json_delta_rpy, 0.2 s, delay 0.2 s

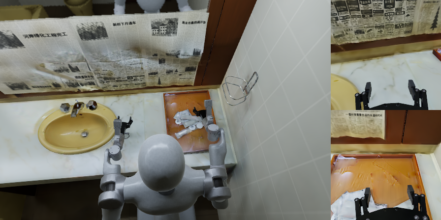R 508 -271 145, 88 7 -47, 8 -100 1, 71. L 469 235 137, 96 -11 -24, -12 -99 0, 71. Camera -104 1 1320, 46 -3 -89, -6 -100 0

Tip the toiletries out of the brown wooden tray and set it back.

{"right": {"position": {"x": 3.5, "y": -35.6, "z": -26.2}, "rotation": {"roll": -0.2, "pitch": 0.1, "yaw": -0.6}}}
